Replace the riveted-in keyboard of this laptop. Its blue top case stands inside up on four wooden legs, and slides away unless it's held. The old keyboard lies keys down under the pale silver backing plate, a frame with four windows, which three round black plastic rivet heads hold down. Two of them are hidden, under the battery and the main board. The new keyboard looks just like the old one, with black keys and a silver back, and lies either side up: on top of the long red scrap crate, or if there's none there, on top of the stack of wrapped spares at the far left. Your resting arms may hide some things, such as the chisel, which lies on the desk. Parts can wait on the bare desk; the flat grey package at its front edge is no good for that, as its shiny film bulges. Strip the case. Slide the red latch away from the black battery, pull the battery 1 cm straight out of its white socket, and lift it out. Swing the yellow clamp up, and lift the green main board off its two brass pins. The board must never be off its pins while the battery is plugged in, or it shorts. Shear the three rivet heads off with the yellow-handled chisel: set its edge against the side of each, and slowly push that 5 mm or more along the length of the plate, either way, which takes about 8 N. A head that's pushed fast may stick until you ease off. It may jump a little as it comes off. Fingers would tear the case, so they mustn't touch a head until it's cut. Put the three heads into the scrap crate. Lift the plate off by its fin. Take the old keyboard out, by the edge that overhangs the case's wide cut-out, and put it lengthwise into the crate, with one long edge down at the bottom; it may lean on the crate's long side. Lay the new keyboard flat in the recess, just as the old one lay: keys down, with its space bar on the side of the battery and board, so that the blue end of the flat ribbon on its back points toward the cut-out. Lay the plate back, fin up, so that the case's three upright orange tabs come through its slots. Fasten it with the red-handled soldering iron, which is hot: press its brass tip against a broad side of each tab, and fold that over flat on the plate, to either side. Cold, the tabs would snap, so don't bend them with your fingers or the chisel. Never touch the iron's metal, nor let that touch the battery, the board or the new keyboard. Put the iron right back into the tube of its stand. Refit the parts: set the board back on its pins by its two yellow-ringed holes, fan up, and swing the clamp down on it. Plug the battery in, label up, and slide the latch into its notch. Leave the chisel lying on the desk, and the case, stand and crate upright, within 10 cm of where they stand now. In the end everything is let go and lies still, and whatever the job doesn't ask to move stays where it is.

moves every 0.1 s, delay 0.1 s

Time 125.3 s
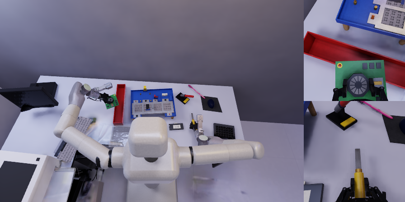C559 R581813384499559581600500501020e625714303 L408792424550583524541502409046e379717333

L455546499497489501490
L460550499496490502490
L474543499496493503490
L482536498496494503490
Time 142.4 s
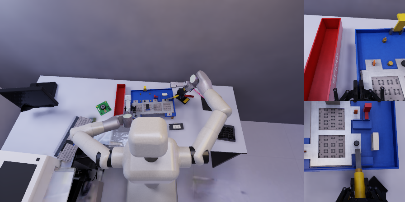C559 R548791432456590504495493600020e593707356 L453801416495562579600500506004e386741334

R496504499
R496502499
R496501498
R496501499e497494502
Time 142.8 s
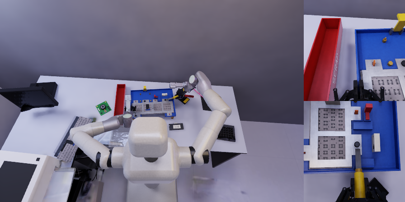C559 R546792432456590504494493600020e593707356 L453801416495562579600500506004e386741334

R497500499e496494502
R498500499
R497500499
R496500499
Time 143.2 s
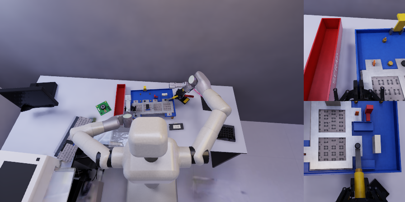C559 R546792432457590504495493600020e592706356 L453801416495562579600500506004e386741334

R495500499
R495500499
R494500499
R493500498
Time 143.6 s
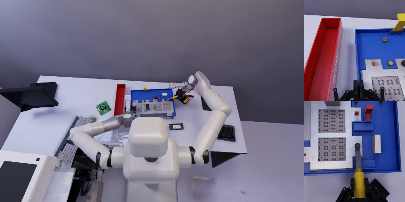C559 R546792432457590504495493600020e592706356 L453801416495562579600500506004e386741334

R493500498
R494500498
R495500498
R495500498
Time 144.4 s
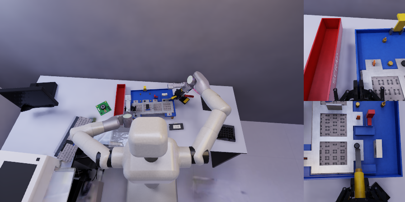C559 R543792431456590504494493600020e592706357 L453801416495562579600500506004e386741334

R503500501
R503500501
R503500502
R503500502
R503500501
R502500501
R502500501
R502500501
R505497502 L500498500500500500519
R508493503 L500497500500500500519
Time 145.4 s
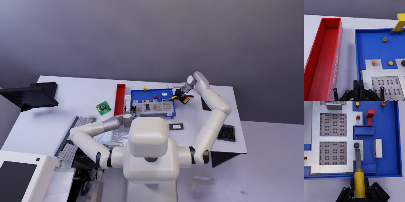C559 R543792431456590503494493600020e592705356 L453801416496562579600499506006e386741334

R511485504 L500497501500500501518
R513480504 L498496502500500501506
R515477500501503506490 L498486502
R515477495502506512490 L497476502
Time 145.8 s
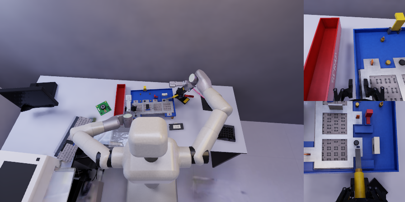C559 R546786431454588504494493600020e596704353 L454800416496563578600500505023e386740334

R528487484502512516490 L503469507498503501500
R537496476502516518490 L511468509495507502500
R546515471501519516490 L521470516492512503500
R546529470501519514490 L529476518488517503500
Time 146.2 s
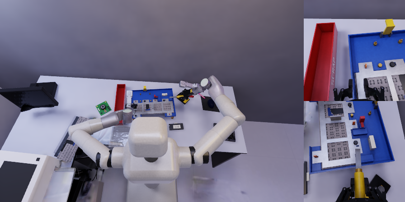C559 R557783424436575517515490598020e609706340 L459791417503570571600502494023e387736338

R542542472499518512490 L531492521487518503500
R539550475498517511490 L531504523487517504500
R532557482498515510490 L531516520485518505500
R529561487498514509490 L531518520485518504500
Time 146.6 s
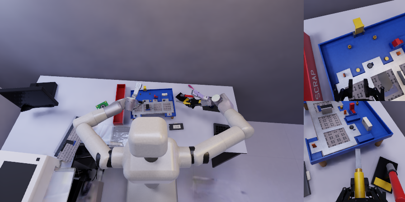C559 R570799417429562534539494592020e617714329 L474792423517584551594502465023e396731348

R519554492497510506490 L522513517489513503505
R510544494497506504490 L515506514492509503505
R504529498498503502490 L506501509496504502500
R503522498e494517504 L500498507
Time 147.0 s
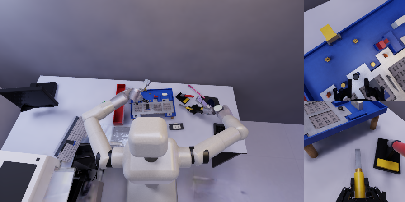C559 R575815415429558540548500588020e615723331 L482796427522591536587499451027e405729355

R502514499e496513501 L496500503
R502511498 L497500502e499489502
R502507498500500500517 L497500502e499487502
R502503499500500500517 L495498504
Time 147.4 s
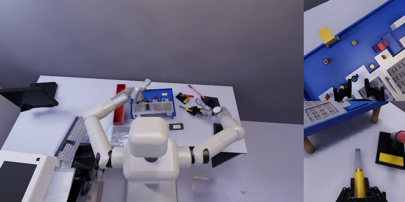C559 R575818415428557540548500588021e613726332 L482796427522591536587499451027e406727356

R502502500500500500515 L496498503
R503502500 L496499502
R503502500 L496500502
R502501499 L496500502
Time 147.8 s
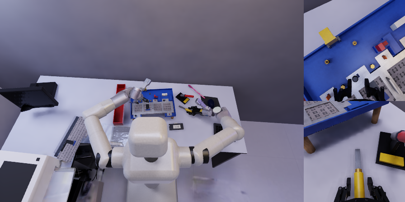C559 R575819415428557540548500588036e613727332 L482796427521591536587499451027e406726357

R502501499 L496500503
R502501499 L496499503
R503501500 L496500503
R504501500 L496500503
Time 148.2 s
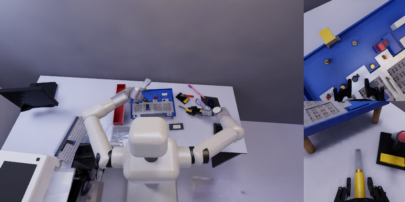C559 R575819415428557539548500588036e614726332 L482796428521591536587499451027e407726357

R504501500 L496500503
R504501500 L496500502
R503501499 L496500502
R503501499 L497499502
R502501499 L497499502
R502501500 L497499502
R502501500 L498500502
R503501500 L498500502
R502501499 L498500501
R502501499 L498499501
R502501499 L498499501
R502501500 L498500501
R502501500 L498500501
R502501500 L498500501
R502489499 L499508504
R502476499 L500517507
R503479502 L500518504
R503490503 L500512500
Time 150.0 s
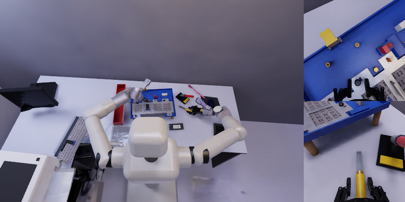C559 R575813415428557539548500588036e615724330 L482800429521591537587499452027e408727357

L499506500500500501495
L500505500500500501495
L500505501500500500474
L499505501500500500476e500494501
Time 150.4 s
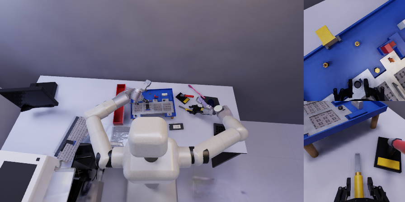C559 R575813415428557539548500588036e616723330 L482802429521591537587500451014e408728357

L498503501500499500486e500492502
L497502500500500501488
L497499500500500501488
L498495499500500501488
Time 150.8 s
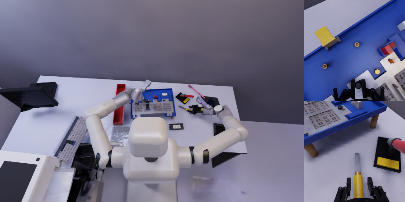C559 R575813415428557540548500588036e616723330 L482802430521591537588499452013e408726358

L498486500
L498477501
L499482503
L499492503
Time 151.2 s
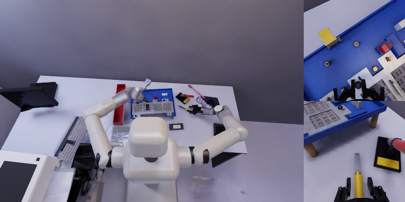C559 R575813415428557540548500588036e616723330 L482797429521591537587500452013e408724358

hold
hold
L487493503500498501490
L475486506499496501490
L458484511498494501490
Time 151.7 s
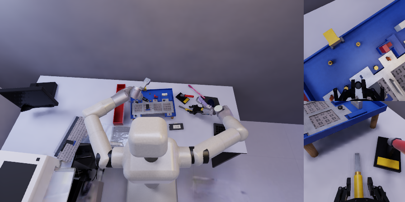C559 R575813415428557540548500588036e616723330 L478795430519591536588500453013e405722356

L447486512498494501490
L440496511498494501490
L440504509498495502490
L441514506497496502490
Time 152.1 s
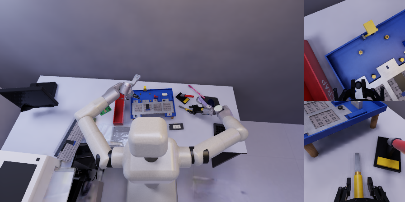C559 R575813415428557540548500588036e616723330 L457792433516593534591500459013e398720352

L442520504496496502490e485495489
L442523503496496502490e487494490
L442520505497497502490
L453514505498497501490
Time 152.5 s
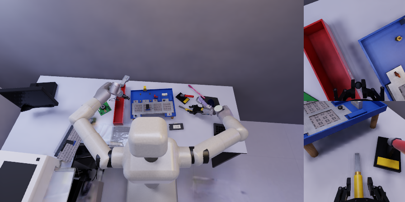C559 R575813415428557540548500588036e616723330 L435800435513595530592499462013e393719348

L463510503498496501490
L481517502
L492526501
L499526498e505503504
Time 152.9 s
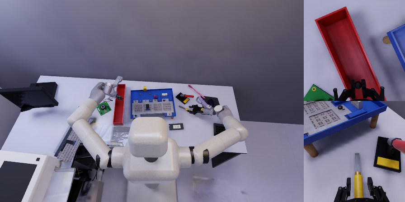C559 R575813415428557540548500588036e616723330 L426807436511595529594500465013e392719347

L500519498e505500504
L498508501500500501514
L499503501501500501510
L500501501501500500507
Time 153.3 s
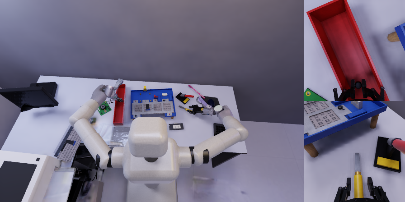C559 R575813415428557540548500588036e616723330 L426812436511595529594500465022e393720348

hold
hold
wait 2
L500493500
L500486500
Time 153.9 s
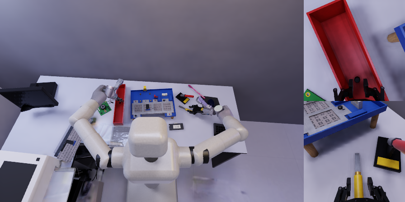C559 R575813415428557540548500588036e616723330 L426812435511595529594500465022e392720348

L500475501
L500468502
L513469500501502498500
L526473498502504497500e498485499
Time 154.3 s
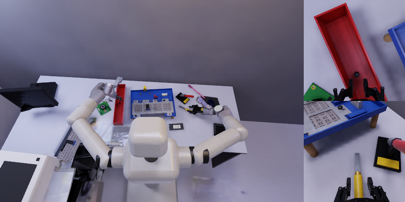C559 R575813415428557540548500588036e616723330 L427802435512595529594499465022e391716347

L543476494503506496500e501486501
L551475495505506497500
L560478494505507498500
L563480495505508498500
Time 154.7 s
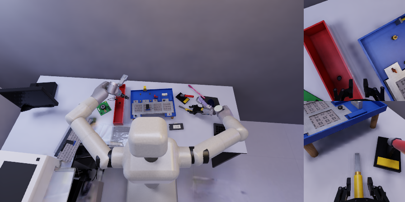C559 R575813415428557540548500588036e616723330 L445793433518593533591497458022e393713349

L564484495505508499500
L563487496505507500500
L565491496505508500505
L566493496505508501505
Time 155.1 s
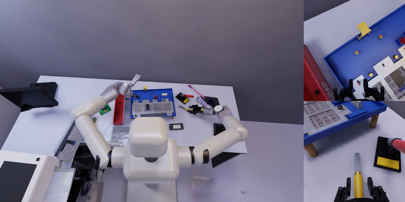C559 R575813415428557540548500588036e616723330 L470788432522590537586500450023e401712354

L565497496503507501505
L566500496503506501500
L564503497502505501500
L565507495501506501500
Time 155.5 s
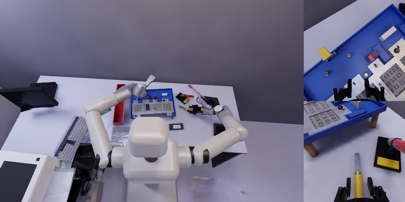C559 R575813415428557540548500588036e616723330 L495788431523589539582503443027e417713361

L562511497499505500500
L562515497498505500500e554518508
L548516497497503500500e546517504
L537516495495502498500
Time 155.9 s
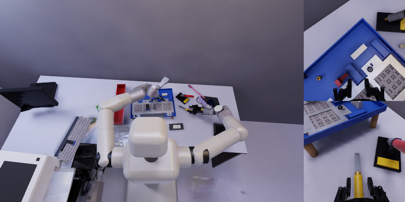C559 R575813415428557540548500588036e616723330 L518793430526590535578502438027e434717365

L517509499497501499500
L505503500
hold
hold
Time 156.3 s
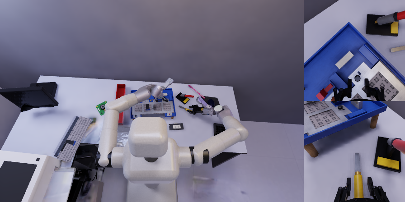C559 R575813415428557540548500588036e616723330 L522796430527590533578500437027e441720365

hold
L502510502
L505519505
L504519503
L502512501
L500506501500500500495
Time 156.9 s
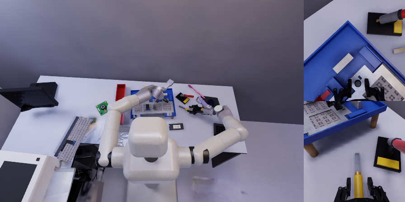C559 R575813415428557540548500588036e616723330 L523801431527591533578500437027e444722365

L500505500500500500495
L501504500500500500474
L501504499500500500476
L501503499500500500487
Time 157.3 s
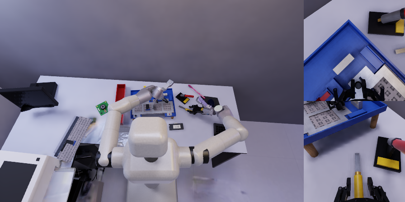C559 R575813415428557540548500588036e616723330 L523803431527591533578500437013e444723365

L500502499500500500488
L500499499500500500488
L500496498500500500488
L500486499
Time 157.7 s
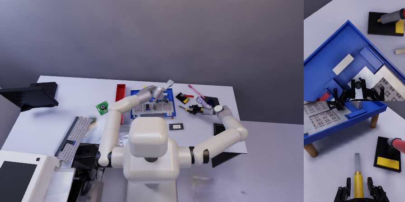C559 R575813415428557540548500588036e616723330 L523802431527591533578500437013e444722365

L500477501
L500481502
L500492501
hold
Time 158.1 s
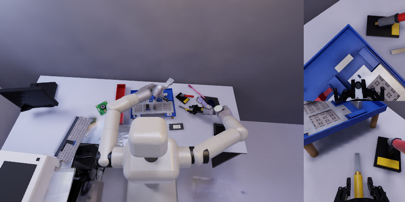C559 R575813415428557540548500588036e616723330 L523797431527590533578500437013e442720365

hold
hold
L486496500499500501490
L472492500498500501490
L453487503
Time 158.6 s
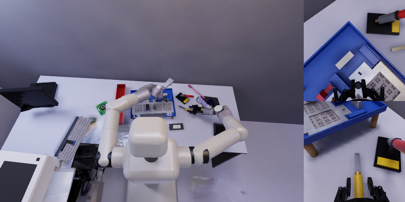C559 R575813415428557540548500588036e616723330 L518796430526591532578500437013e437719365

L444486501498500501490
L438488501
L439490501
L437495500500499501490
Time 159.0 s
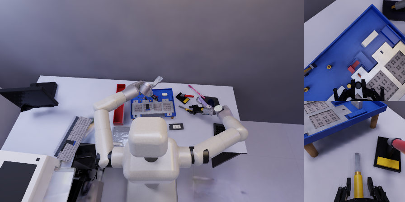C559 R575813415428557540548500588036e616723330 L495791430525592530577499437013e420715362

L437498499
L437501499499500502490
L437504499e465489481
L438506500e468489480
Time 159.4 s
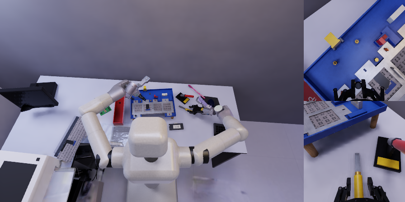C559 R575813415428557540548500588036e616723330 L471791429524593528577499436013e403712356

L437508500500499502490
L438512500
L440515500498499502490
L439518500497499502490
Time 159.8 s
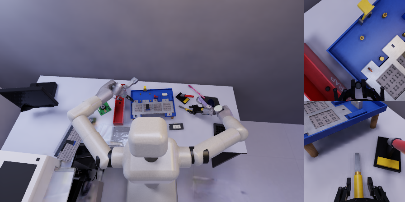C559 R575813415428557540548500588036e616723330 L447796429522594527577500436013e393710349

L440518501497499502490
L451516501498498502490
L463513502498498502490
L482519501
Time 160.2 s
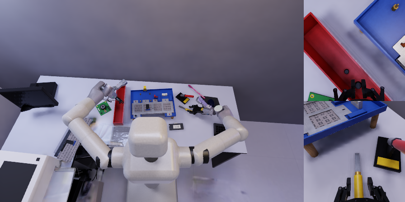C559 R575813415428557540548500588036e616723330 L428802429520595524578500437013e389711346

L493528501
L501527498
L501520498
L500510500500500500514
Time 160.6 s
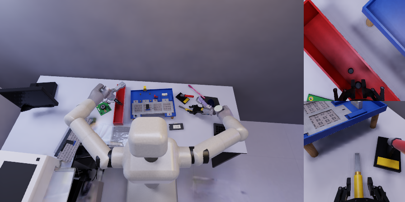C559 R575813415428557540548500588036e616723330 L426811429519595524578500438013e390713346

L500505500500500500510
L500501500500500500508
hold
hold
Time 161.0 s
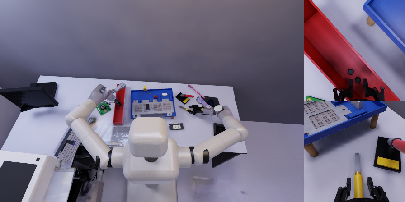C559 R575813415428557540548500588036e616723330 L426812429519595524578500438022e390714347

hold
L500494500
L500487500
L501475501
L500469501
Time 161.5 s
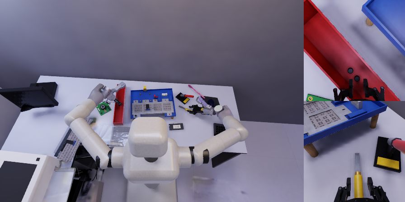C559 R575813415428557540548500588036e616723330 L426808428519595523578500438022e389712346

L505477497503498499500
L510489492504496498500
L517497482503493497500
L521496478504491496500
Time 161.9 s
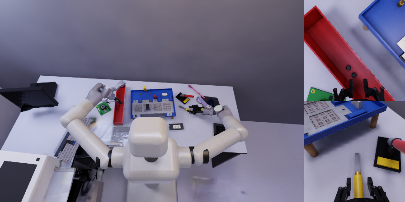C559 R575813415428557540548500588036e616723330 L429801426519594529582501443022e385711341

L524493475504490495500
L525491475503489494500
L529489474503488493500
L531488472503488493500
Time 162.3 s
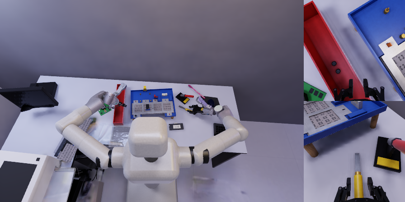C559 R575813415428557540548500588036e616723330 L439798417520591537591497458022e380714335

L535489468502487494505
L537489466502486495505
L541493462500488499505
L542497460499490503500
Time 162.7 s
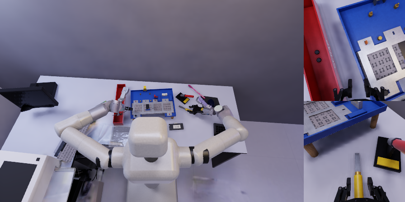C559 R575813415428557540548500588036e616723330 L452794404516589543598493479026e380715334

L538502466498495506500e521512527
L530506473498498507500e523513527
L517505486499499503500
L509501495
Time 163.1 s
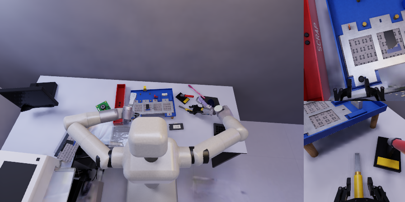C559 R575813415428557540548500588036e616723330 L464796393506591542599500485027e385718341

hold
hold
L501508505
L502517510
L500518506
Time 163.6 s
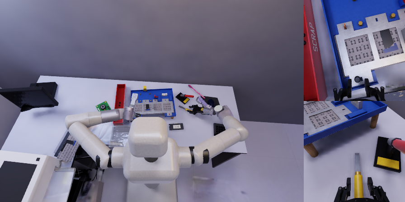C559 R575813415428557540548500588036e616723330 L464798395507590542599500485027e387719343

L500513501
L500507499499500500495
L500506499499500500495
L500505500500500500474
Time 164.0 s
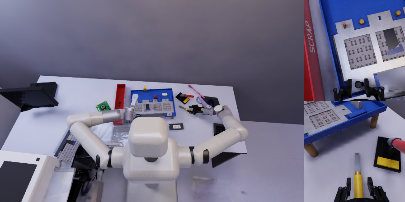C559 R575813415428557540548500588036e616723330 L464802395507591542599500485024e388721344

L500505500500500500476
L501503499500500500486
L500502499500500500488
L500499499500501500488
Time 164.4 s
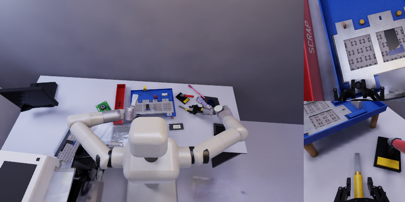C559 R575813415428557540548500588036e616723330 L464802396507590542599500485013e388721344

L500495499499501500488
L500486499
L500477501
L500483502
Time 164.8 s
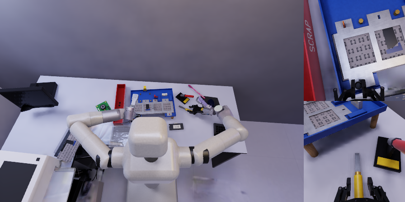C559 R575813415428557540548500588036e616723330 L464798395507591541599500484013e387720343

L500492502
hold
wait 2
R491489499500498502500 L487499505499500501490
R482477499500495504500 L475499509
